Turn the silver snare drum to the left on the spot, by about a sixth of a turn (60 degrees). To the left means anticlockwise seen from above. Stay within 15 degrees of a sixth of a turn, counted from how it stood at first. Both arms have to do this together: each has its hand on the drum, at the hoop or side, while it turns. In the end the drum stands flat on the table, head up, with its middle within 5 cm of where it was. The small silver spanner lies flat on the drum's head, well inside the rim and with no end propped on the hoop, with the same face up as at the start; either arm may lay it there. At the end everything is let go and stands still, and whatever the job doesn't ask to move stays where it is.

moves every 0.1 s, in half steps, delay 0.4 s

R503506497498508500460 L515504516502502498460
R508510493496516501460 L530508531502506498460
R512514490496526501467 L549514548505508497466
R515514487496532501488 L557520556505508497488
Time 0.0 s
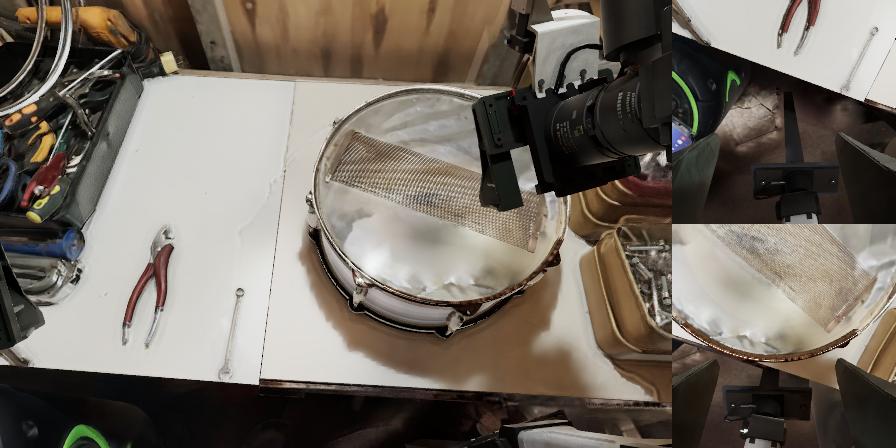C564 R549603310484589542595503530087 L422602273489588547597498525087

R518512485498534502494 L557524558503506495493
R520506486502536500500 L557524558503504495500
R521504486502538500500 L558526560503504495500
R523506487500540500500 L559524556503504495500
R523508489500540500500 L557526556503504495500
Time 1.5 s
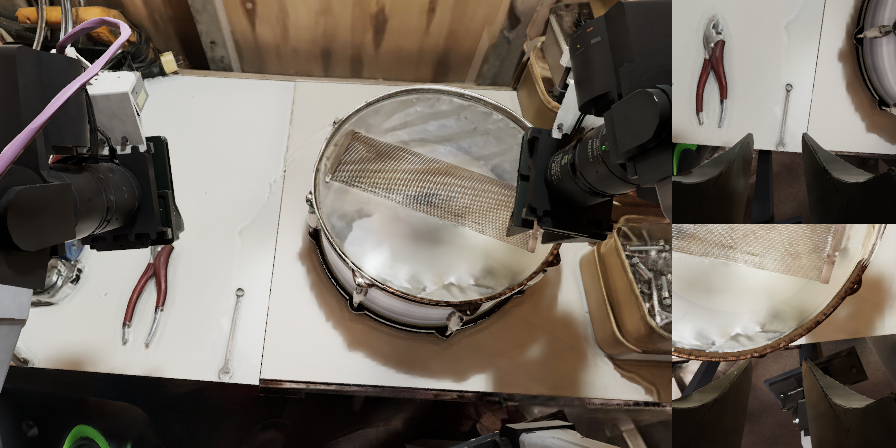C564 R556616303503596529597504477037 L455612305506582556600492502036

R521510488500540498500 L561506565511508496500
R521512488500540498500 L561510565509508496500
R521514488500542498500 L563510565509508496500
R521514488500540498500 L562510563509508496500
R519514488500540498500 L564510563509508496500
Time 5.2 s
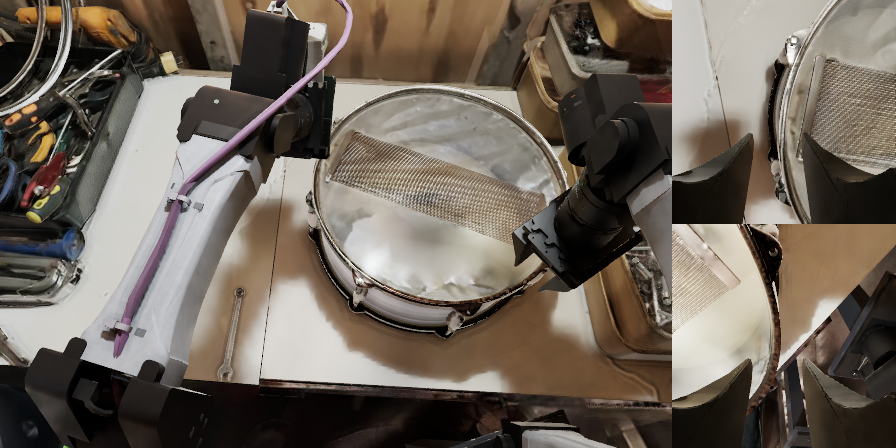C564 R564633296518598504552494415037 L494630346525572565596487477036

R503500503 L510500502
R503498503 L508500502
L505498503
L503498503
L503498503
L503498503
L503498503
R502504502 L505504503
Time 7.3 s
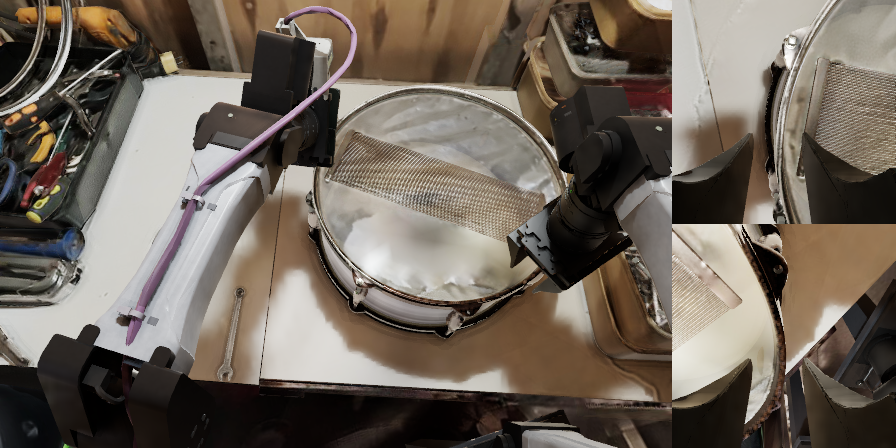C564 R565638297519598504552494415037 L496637348526571565596486476036

R500500500 L500500500
R500500500 L500500500500500500500
hold
hold
R501500496502498500490 L501498496500504502490
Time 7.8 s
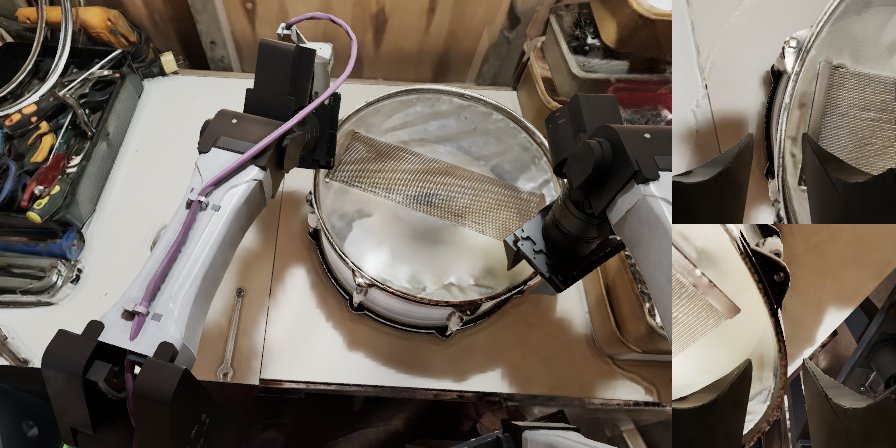C564 R565641297519598504552493415037 L496639349527570566596486475036

R501500494502498500490 L501496494497508503490
R502500492502498500467 L499496494497506503468
R500500492500498500473 L498496498500504502473
R497498495504498501489 L498498500500502502489
R494498501503498503494 L496500499500502502493
R494498501503498503494 L496498499500502502493
R494498501503498503494 L496500499500502502493
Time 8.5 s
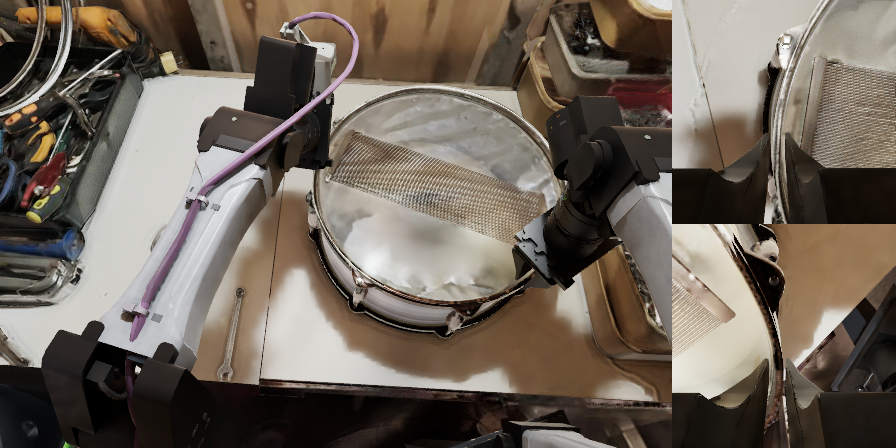C564 R565641296520598503552492415010 L497639348528571565595486473009

R497498503503496503494 L495500497500500502493
R501498504503494503494 L493500492500496502493
R508498510503488503494 L490500481500490502493
R517498516504482501494 L488500473500484502493
R527496526504476499494 L485502456498476502493
R537496537505470497494 L482502441495468503493
R545494547503464497494 L480500426493460503493
R549494558503458497495 L478502417492454500493
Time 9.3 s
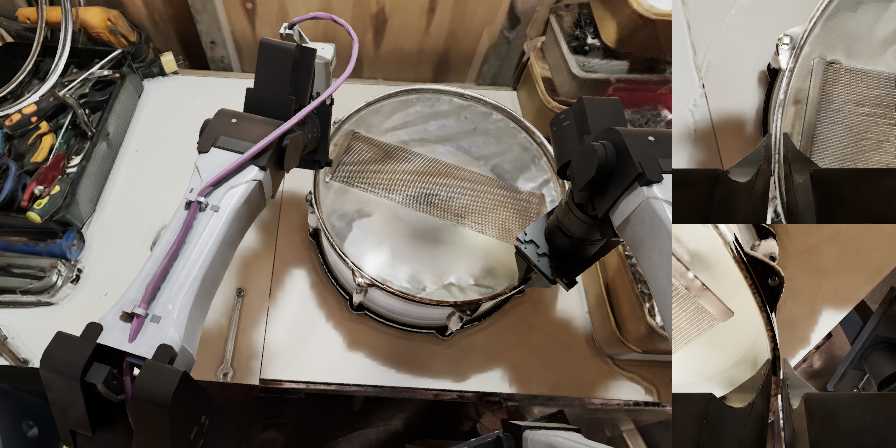C564 R566641296518598503554493416007 L497639348528571565595486474007

R545492565505456497495 L480502414492450500493
R542492569507456497494 L482500414494448501493
R537492572506456499495 L488500415496450501493
R532492575508456500495 L490498416496450499493
R526492577508456502494 L494498415496448499493
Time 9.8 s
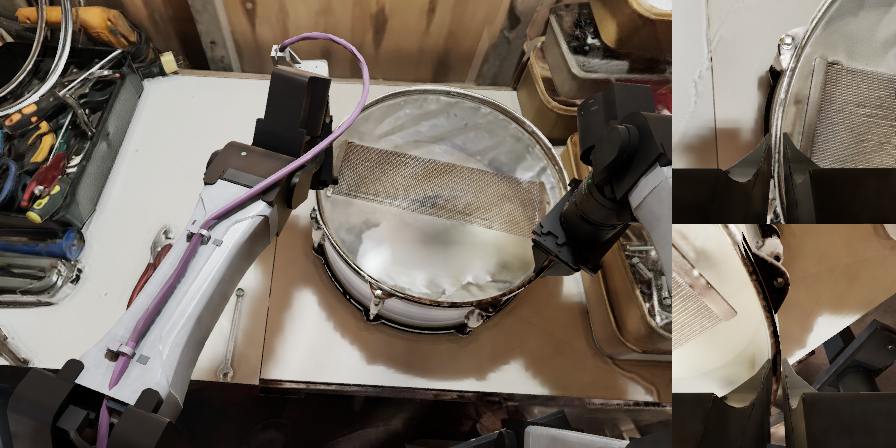C564 R572641301515599506571493430007 L495639340515569571599487492007

R519492578507454504494 L498498416497448497493
R515492581507454504494 L502498416498448498493
R510492582509454504494 L506498419500450498493
R504492583509454506494 L512498421501450496493
R500492584508456508494 L515498423503450497493
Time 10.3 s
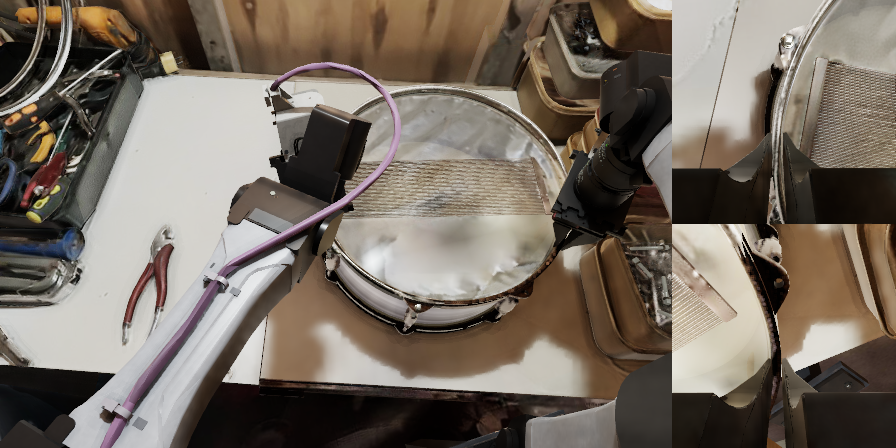C564 R579641310515598509586492450007 L495639329496570571598488517007

R494492583508456508494 L520496431503452497493
R491492578509462506494 L523496444503458497493
R500500500500500500494 L500500500500500500493
R500500500500500500495 L500500500500500500493
R495500497 L493502505495510503493
